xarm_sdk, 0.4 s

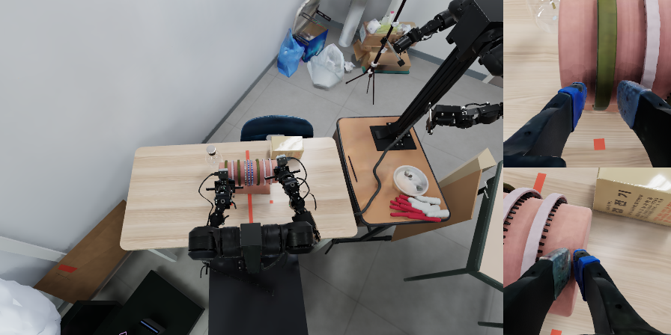R 393 -148 208, 77 15 -62, 19 -98 0, 2. L 348 104 190, 77 0 -64, 0 -100 -1, 24. Camera -179 3 1316, 46 -2 -89, -6 -100 -1
right.set_servo_cartesian([393.1, -148.3, 207.6, 179.6, -51.7, 11.1])
right.set_gripper_position(18)
left.set_servo_cartesian([348.2, 103.8, 190.1, -179.2, -50.3, -0.9])
left.set_gripper_position(217)

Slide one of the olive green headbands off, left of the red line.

right.set_servo_cartesian([389.3, -147.0, 200.9, 179.6, -49.9, 11.8])
right.set_gripper_position(4)
left.set_servo_cartesian([349.6, 102.9, 188.8, -179.8, -50.3, -0.5])
left.set_gripper_position(0)
